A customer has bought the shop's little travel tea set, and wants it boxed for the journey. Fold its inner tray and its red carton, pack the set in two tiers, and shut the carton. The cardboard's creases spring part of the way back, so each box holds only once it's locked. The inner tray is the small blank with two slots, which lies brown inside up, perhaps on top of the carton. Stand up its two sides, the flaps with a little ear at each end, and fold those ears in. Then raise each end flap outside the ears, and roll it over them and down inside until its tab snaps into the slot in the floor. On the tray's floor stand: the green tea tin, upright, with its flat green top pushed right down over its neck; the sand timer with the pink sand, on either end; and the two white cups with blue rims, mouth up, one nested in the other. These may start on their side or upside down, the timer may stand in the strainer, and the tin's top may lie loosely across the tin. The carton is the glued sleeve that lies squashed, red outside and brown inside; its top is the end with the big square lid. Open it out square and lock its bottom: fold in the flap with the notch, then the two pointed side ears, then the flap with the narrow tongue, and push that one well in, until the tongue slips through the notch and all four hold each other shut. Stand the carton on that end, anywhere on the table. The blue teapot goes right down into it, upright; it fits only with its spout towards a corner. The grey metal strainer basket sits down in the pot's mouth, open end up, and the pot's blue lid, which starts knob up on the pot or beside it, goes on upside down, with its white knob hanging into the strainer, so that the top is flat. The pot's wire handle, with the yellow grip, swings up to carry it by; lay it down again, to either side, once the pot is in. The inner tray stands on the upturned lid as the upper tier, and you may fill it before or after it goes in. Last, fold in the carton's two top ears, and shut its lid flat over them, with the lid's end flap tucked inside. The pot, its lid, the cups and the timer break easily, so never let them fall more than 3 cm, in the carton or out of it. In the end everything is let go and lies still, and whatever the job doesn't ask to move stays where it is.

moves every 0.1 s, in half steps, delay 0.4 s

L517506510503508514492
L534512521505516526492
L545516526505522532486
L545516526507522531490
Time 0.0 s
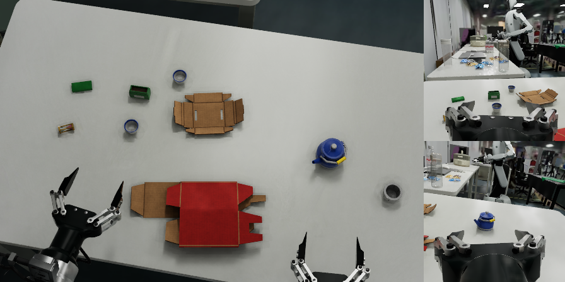C567 R553773325517527595598487486090e540746163 L445769355530522593595500470090e393759200

L543518526507520531486
L543520526505520532490
L545516526505520532486
L543516528505520532490
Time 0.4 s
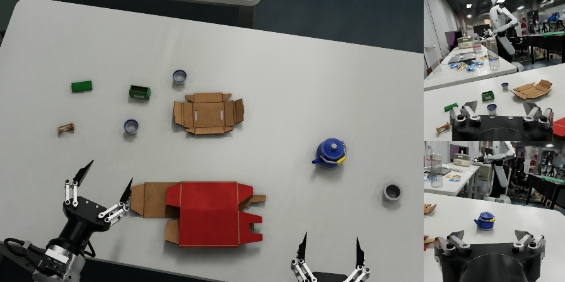C567 R553773325517527595598487486090e540746163 L452771358536525590590517460079e388759208

L545516526505522532486
L543516528507522531490
L543516528507520531486
L543518526505520532490
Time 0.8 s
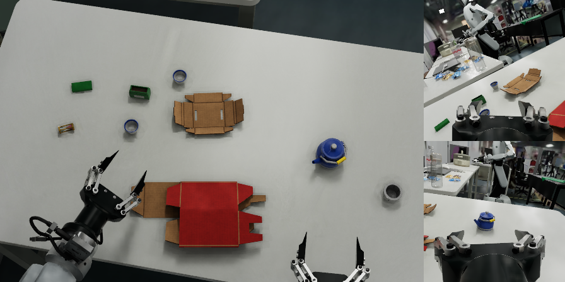C567 R553773325517527595598487486090e540746163 L460775363542530586577538449064e382759221

L543514526507520531486
L541514528507520531490
L543516528505522532486
L541516528507520533490
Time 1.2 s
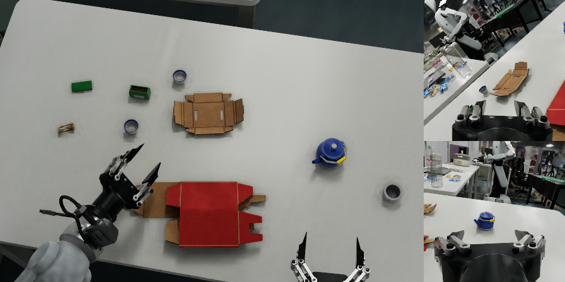C567 R553773325517527595598487486090e540746163 L469779368547537580558556440048e378758236

L522508520506512520494e512500539
L523508514504510516490e515504531
L522510516502512520491
L526506520504512520494
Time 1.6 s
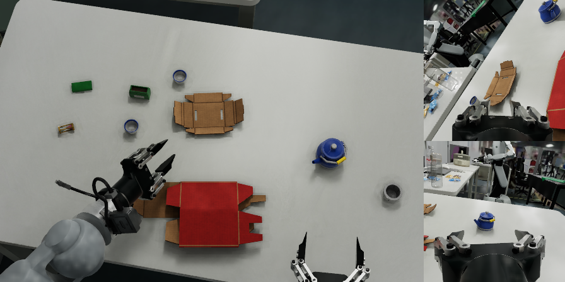C567 R553773325517527595598487486090e540746163 L478782373549544575534569436033e377757250

L513502515503506510500e514504521
L513506507501506508492e517508510
L511506509501506510492
L511504513503506510493
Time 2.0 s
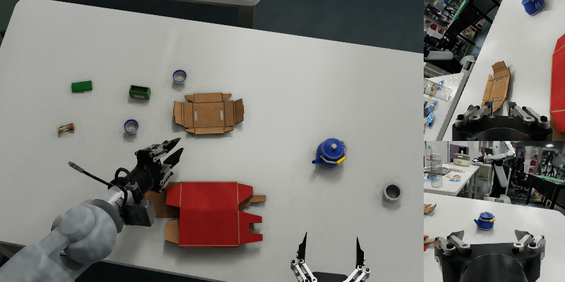C567 R553773325517527595598487486090e540746163 L483784376549549572519574436022e379756259

L515504509503506510500
L513506507503506510500
L513504509503506510500e519508510
L509504507501504508500e520512504
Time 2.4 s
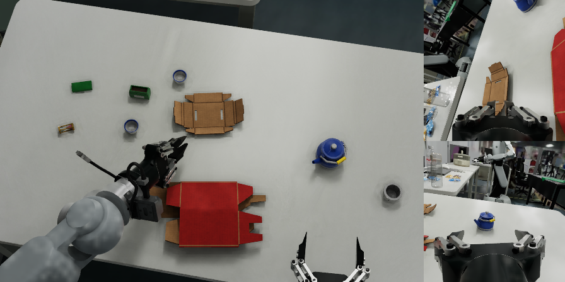C567 R553773325517527595598487486090e540746163 L485785378549552570511576436015e382756263

L505500506
L498498504
L498498504
hold
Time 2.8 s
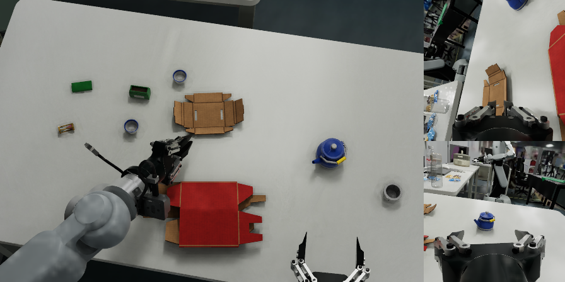C567 R553773325517527595598487486090e540746163 L488786379548554569502578437014e384756266

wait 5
L513520509
L522538516500502498500
L523544514
L515538513
L515528513
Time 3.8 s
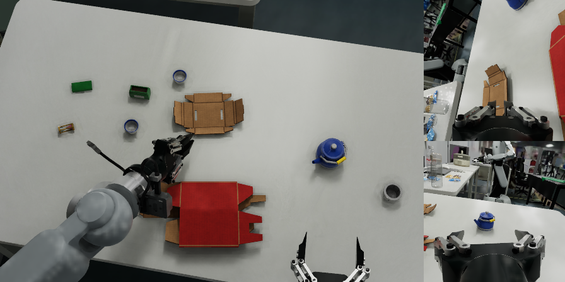C567 R553773325517527595598487486090e540746163 L488786380548554569502578437014e386757266

L511524513500502502500e524514498
L507520509e520512496
L503514506
L499510508
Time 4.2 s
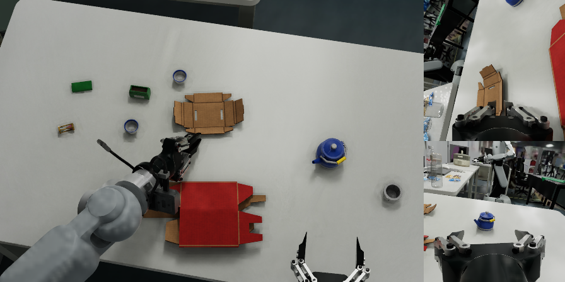C567 R553773325517527595598487486090e540746163 L492793383549554568502578437014e390760267

L501506512
L500504516
L499502512
L501500508500500498487
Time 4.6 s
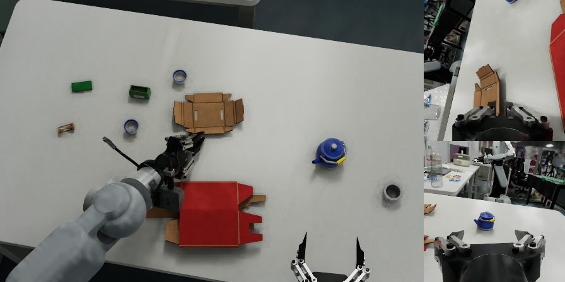C567 R553773325517527595598487486090e540746163 L494796385549555568501578437014e393761268

L502500504500500498487
L502500502500500500493
hold
hold
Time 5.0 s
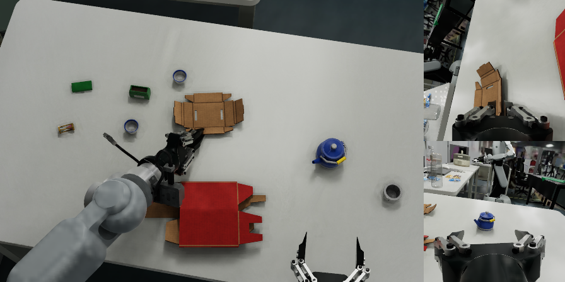C567 R553773325517527595598487486090e540746163 L494797387549554568501578437011e394761269

hold
hold
R486502523494486497500 L500498496486502499499
R472504545489470495500 L499496494472502499499
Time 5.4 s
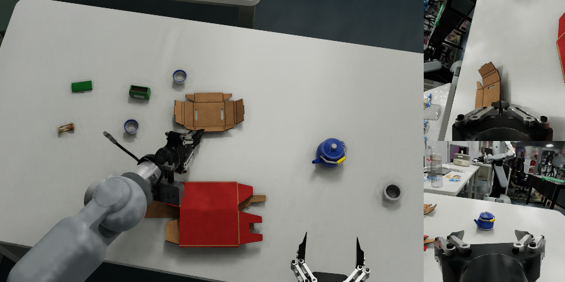C567 R553773325517527595598487486090e542747164 L494797388549554568501578437002e395761270

R472494559489464493500e623530564 L498492496464502500499
R474498559489466491500e626526574 L496490498466502499499
R470498559489464491500 L494492499466504501499
R469502557487464493500 L492492499466504501499
R476498559489466491500 L492492499466504501499
R476500561489466491500 L492492499466504499499e527478546
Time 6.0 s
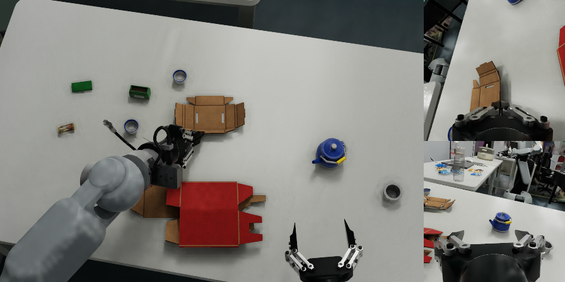C567 R547774333499534594598484507090e556751173 L494796386551566555500564423002e396758276

R472502559489464493500 L494494501466502501499e529474547
R472502559487464493500e594478619 L494496501466502501499
R474504559487466491500e588468624 L494496499466504501499
R474504561487466491500 L494500499466504501499
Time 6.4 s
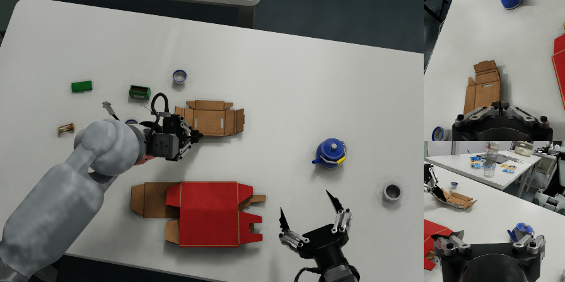C567 R540775344477543587592481534090e576754191 L493796384552579534496542409002e399752287

R472508559487466493500 L496504502466502503499
R474506561487466491500 L496506504466500503499e526436562
R474506559487466491500e535454627 L496506504480500502499e504448542
R476504561487466491500e523452628 L489506509494498505499
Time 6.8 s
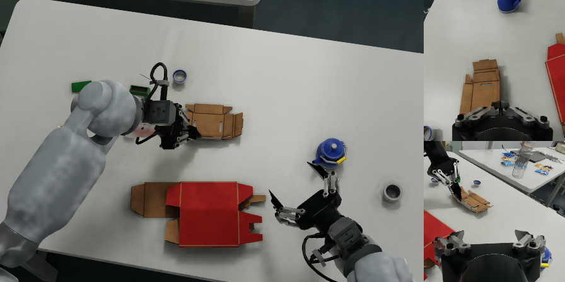C567 R533775355458552574579481558090e592751214 L492795382552585512493518402002e405746297

R478506560487466491500 L494504501
R476506563487466493500 L498502500
R474506563487466493500 Le483480508
R476506563487466491500 Le479474510
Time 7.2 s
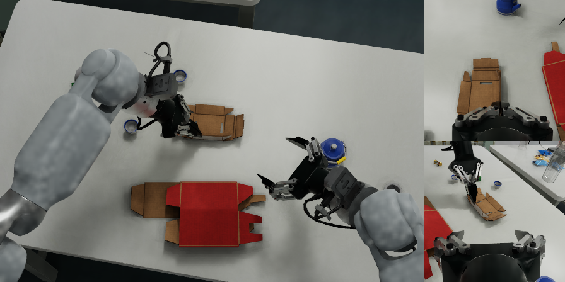C567 R525776365443561556560485578090e599744239 L492795383551586497492501400002e409737306

R478504558487470493500 L492504501
R483504550489476495500
R488506541491482495500
R496506524494490497500 Le485478508
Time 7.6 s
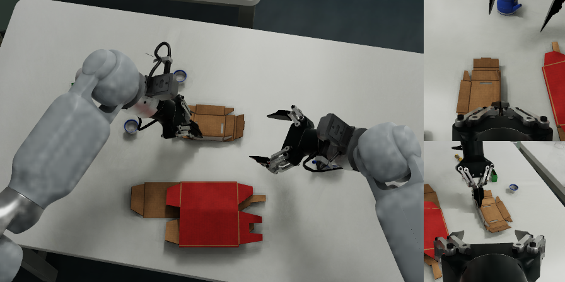C567 R519777376435568534537490592090e596737264 L493796383551586496492500400002e407735306

R496504518496492496500e484466540 Le483474510
R496506517496490496500e484462540 L496502500
R492502519496490496500
R494502517496492498500
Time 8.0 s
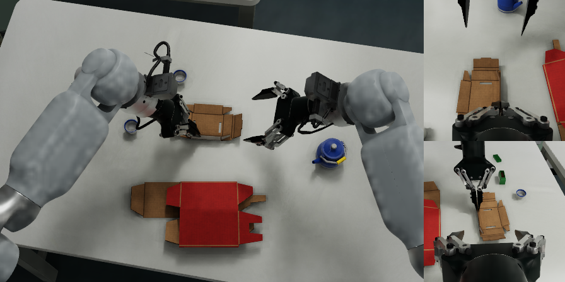C567 R515777384433572518520495598090e587730283 L492796383550586497492501400002e406734307

R495504515496492498500
R495502515496492498500 Le487478507
R495502515496492498500e477466532 Le487476507
R497502512e486466525 L496502498
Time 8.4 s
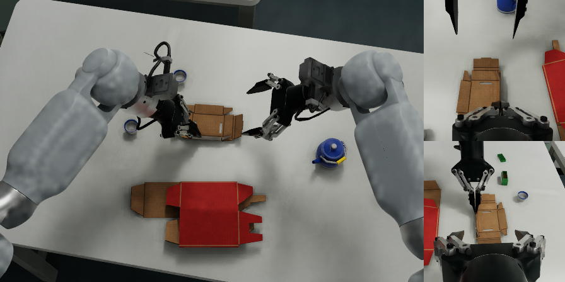C567 R513778387433573511513497599090e583724290 L492796383550586496492501400002e405731308

R505504510
R504504504
R500502500
hold
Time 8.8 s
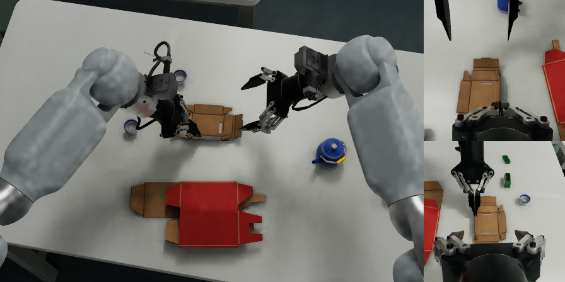C567 R512778390432574505508500600090e578720296 L492796383550587497492501400002e403729309

hold
hold
hold
hold
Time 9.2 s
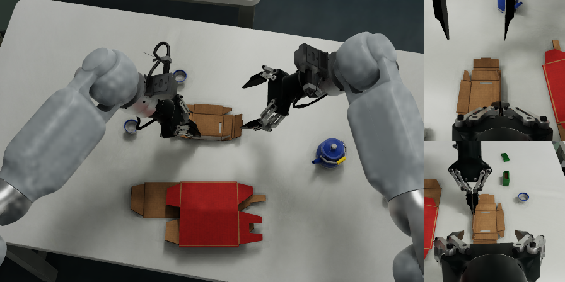C567 R512779391433574505508500600090e578718297 L492796383550586497492501400002e403728309

R478520502
R458542506
R448558501
R458560500
R468554503498498498500e469506513
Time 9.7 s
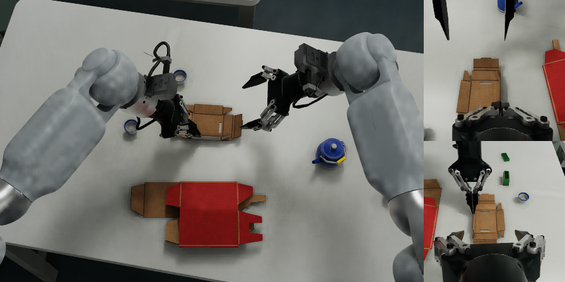C567 R512779391433574505508500600090e577719297 L492796383550586497492501400002e403728309

R472546503e471502513
R484532504
R490526503
R492526501
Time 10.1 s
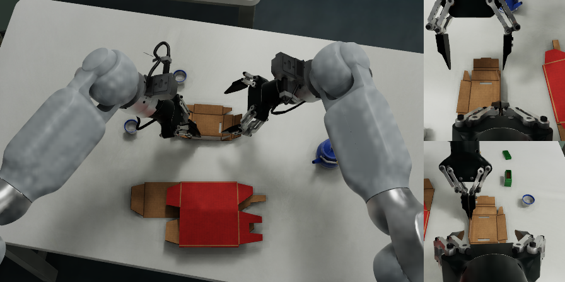C567 R502788392433574505507500600090e571722299 L492796383550586497492501400002e403728309

R494528499
R496522498
R498520498
R498514498
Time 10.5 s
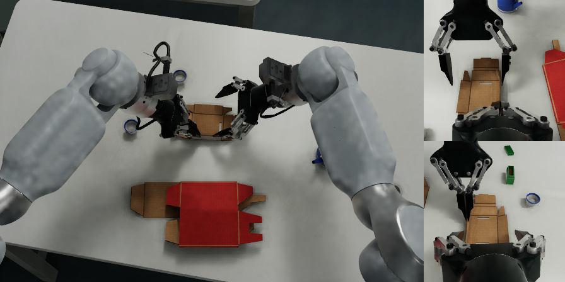C567 R498794393433574504506500600090e566722301 L492796383550586497492501400002e403728309

R498516500
R500516500e500494502
R500518498e502494502
R506512499
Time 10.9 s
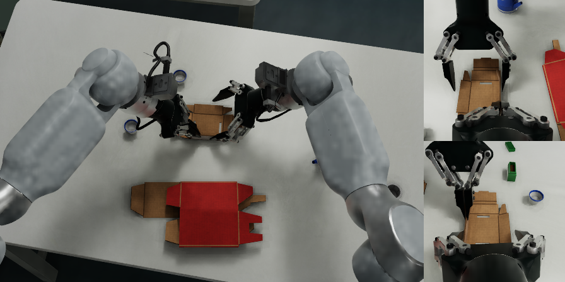C567 R497798392433574504506500600090e564723302 L492796383550586497492501400002e403728309

R508508501
R508508499
R508508499
R506508499
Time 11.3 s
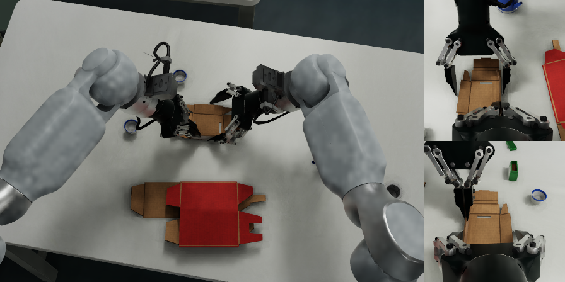C567 R496800392433574504506500600090e563723302 L492796383550586497492501400002e403728309

R506508499
R506506499
R506506499
R506506499
R506506499
R506506499
R506506499
R504506500
R504506500
R506500497500502498490
R506492497500502498490
R504492498500500500488
R502494498500498502493
R502488498500500502490
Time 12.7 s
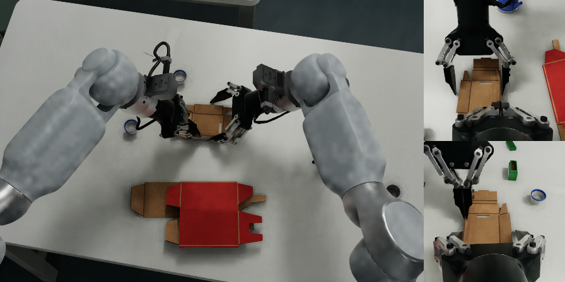C567 R496800393433574504506500600090e563722302 L492796383550586497492501400002e403728309

R502482496500500500491
R501478494500500500485
R499476494500500502486 L498502502
R497478492500500502483 L496504504
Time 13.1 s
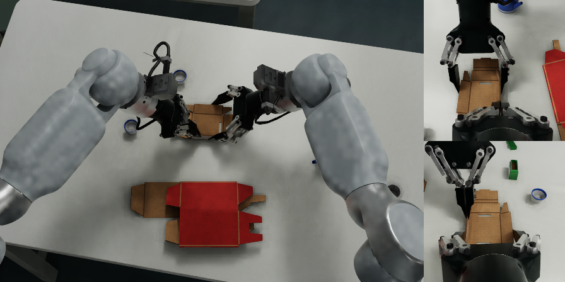C567 R497799392433575504506500600080e565722302 L492796383550586497492501400002e403728309

R497480492500500502485e522488496 L494508503
R494488497502500502495e514490499 L496506500
R496496500
R496502502
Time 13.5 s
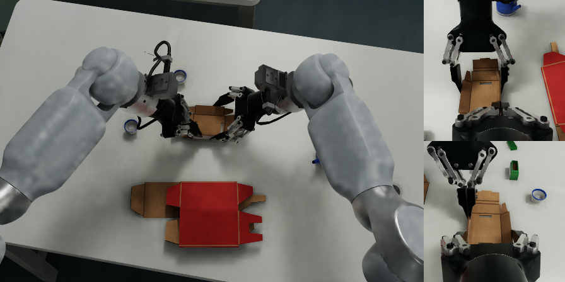C567 R498797391434575504507501600073e568722301 L493795383551586496492501400002e403728309

R496506502
R496512502
R496510500
R498508500
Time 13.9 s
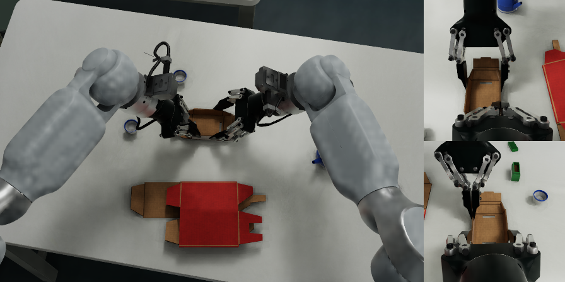C567 R497796390434575504507500600064e570721300 L492796383550586497492501400002e403728309

R498506500
R498504500500500502489
R498502500500500502489
R498502500500500500490
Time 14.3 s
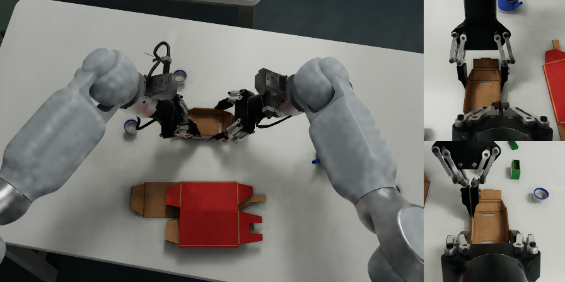C567 R497798390434575505507500600065e569722300 L492796383550586497492501400002e403728309

R500502502500500500493
R500502502500500500494
R500502502500502500494
hold
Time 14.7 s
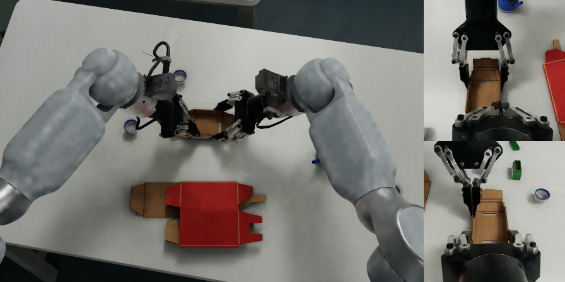C567 R497799390433574504506500600061e569722300 L492796383550586497492501400002e403728309

hold
hold
hold
L502500500500502498514
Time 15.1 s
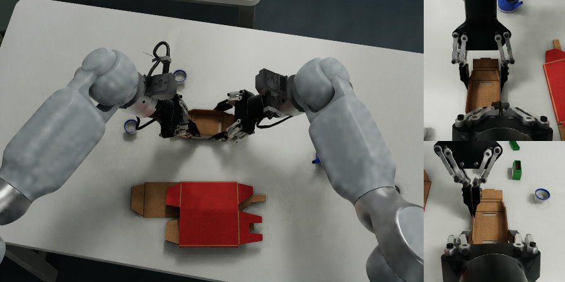C567 R497799390433574504506500600061e569722300 L492796383550586497492501400002e403728309

L502500500500500498510
L500500500500500500507
L501494506
R500502500500500500504 L503492506
L501494506
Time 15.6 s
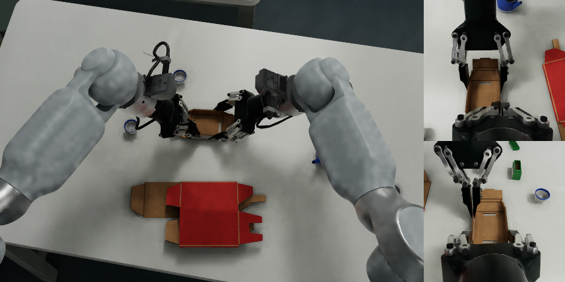C567 R497799390433574504506500600061e569722300 L492796383550586496492500400007e403728309

L500496504
L485476508500500498510
L469456513500498498510
L467464527502498498540
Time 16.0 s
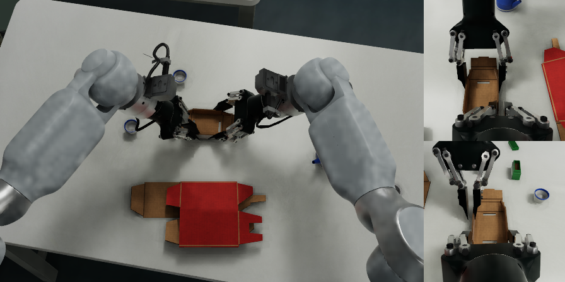C567 R497799390433574504507500600061e569722300 L492796382550586496492500400011e402728309

L481482528502498498540
L488498519500498498540e497478510
L489500515498498498525e495476511
L484500518500500500514
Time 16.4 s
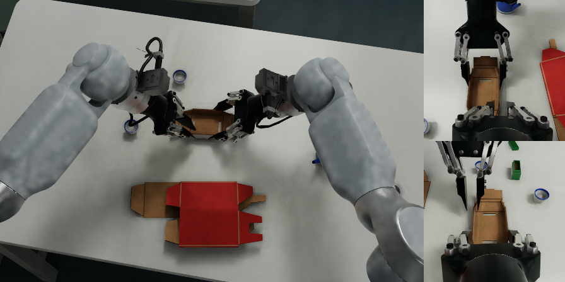C567 R497799390433574504507500600061e569722300 L488792384551586496492500400023e401726309

L485500515500498498505
L489500513
L491500513
L495498511e499482506
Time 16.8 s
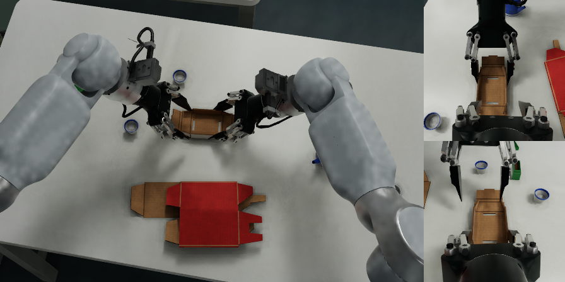C567 R497799390433574504507500600061e569722300 L486790388552585496492500400068e400723311

L498498504e496484504
L494502503
L494502503
hold
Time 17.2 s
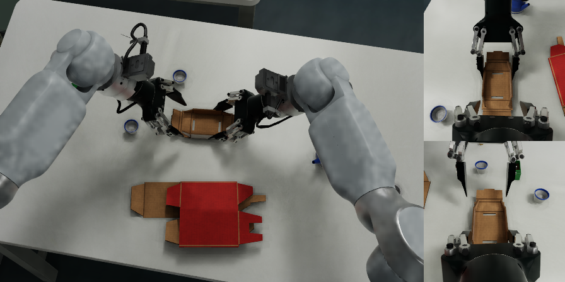C567 R497799390433574504507500600061e569722300 L484790390553584496493500400071e401722312

hold
hold
hold
L500512502500500500495
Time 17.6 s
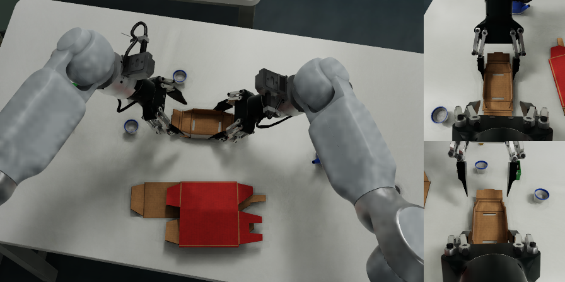C567 R497799390433574504507500600061e569722300 L484790390553585496493500400071e400720312

L500522504500500500495
L502526502
L502526500
L502520500
L500510498500500500483
L502502498500500500483e496488504
L506500497500500500471e496486504
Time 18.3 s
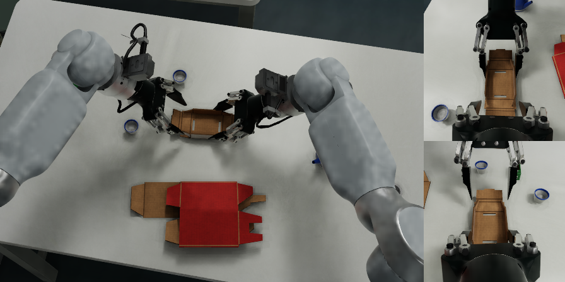C567 R497799390433574504507500600061e569722300 L484793391554584497493501400067e401721312

L506498499500502502480
L512498497500502500481
L516500496500500500490
L514500497500500500495
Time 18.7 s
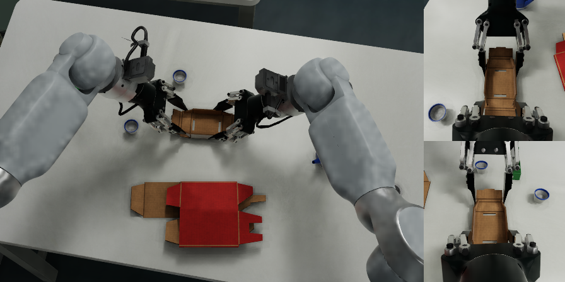C567 R497799390433574504507500600061e569722300 L484795391554584497494500400051e402721312

L512500497
L508500497
L504502498
L504502498
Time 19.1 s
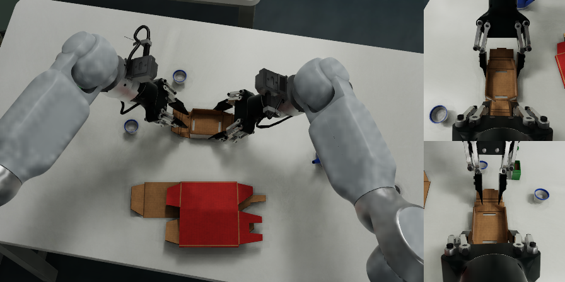C567 R497799390433574504507500600061e569722300 L485795392553585497494501400030e402719313

L504500498
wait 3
L486474499500500500493
L472450501500500500493
L475458507493486495493
L487480507487472491500
L490500499483468490500
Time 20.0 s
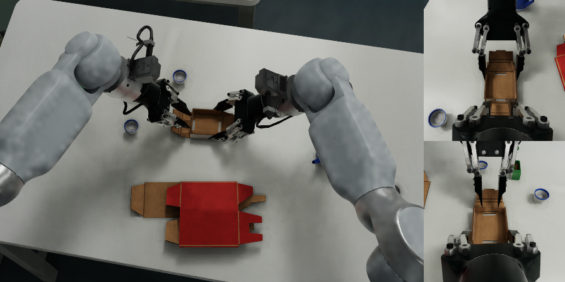C567 R497799390433574504507500600061e569722300 L486794391553585497493500400029e402719313

L490502497481468490500
L488500501483468490500e476508484
L490500501483468490500e474510484
L486504499483468492494
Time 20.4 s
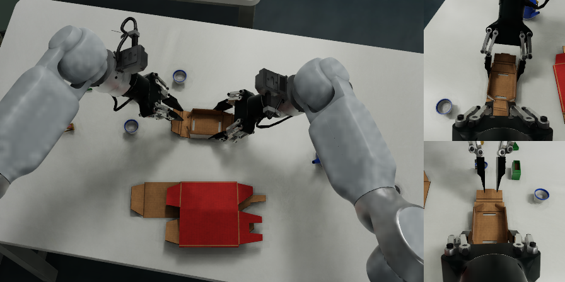C567 R497799390433574504507500600061e569722300 L483789392556583498505494400022e398718312

L490502499483468490494
L492498499483468488493
L490498499483468490500
L478508500482470496500
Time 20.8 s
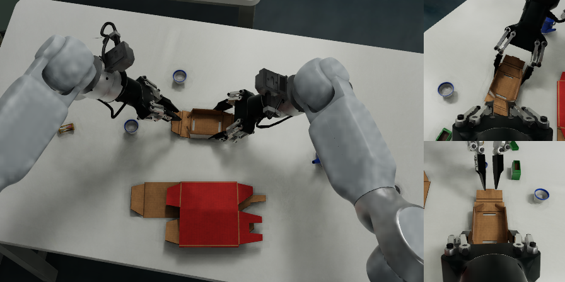C567 R497799390433574504507500600061e569722300 L481789392562578502527480406021e393720309

L480508498482470496500
L482510498483468496500
L482508496483470496500
L485504495481470492495
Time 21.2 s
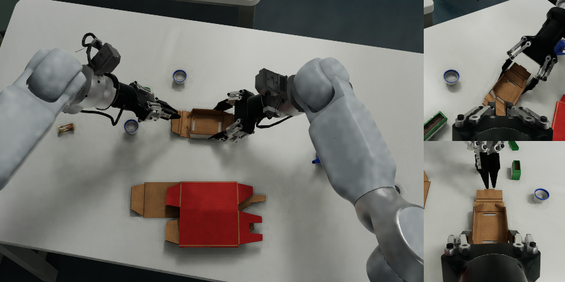C567 R497799390433574504507500600061e569722300 L480788392569572508546465418014e387717307

L488502497481470492495
L486504497483470492500
L488502497483468492500
L490502497483468490500
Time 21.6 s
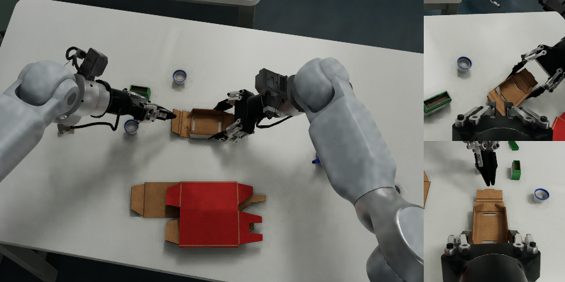C567 R497799390433574504507500600061e569722300 L478789392570570514561452436013e382709306

L494500497483470490500e481486488
L494498499483468490500e483478492
L486502497483470492500
L488502497483470492493
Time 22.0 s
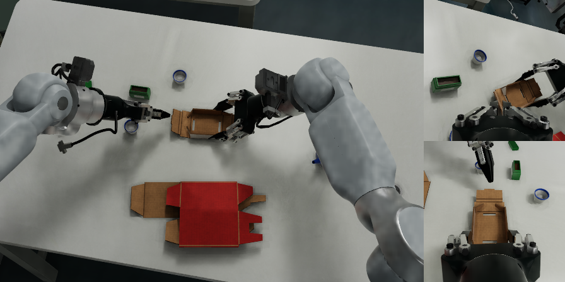C567 R497799390433574504507500600061e569722300 L475789393570568522570442458008e377708303

L490502497481468492493
L500514496489482493500
L504528498e507500505
L500538498e511498509
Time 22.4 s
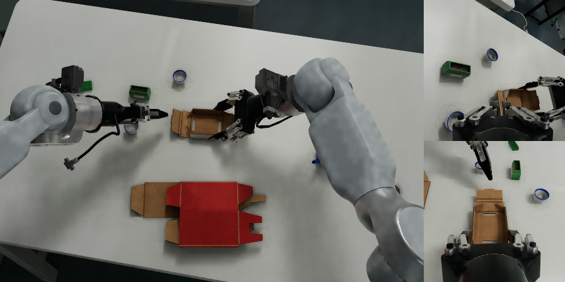C567 R497799390433574504507500600061e569722300 L474789393569566530572433483006e374707301

L498532500
L496522502
L498520502
L498516500
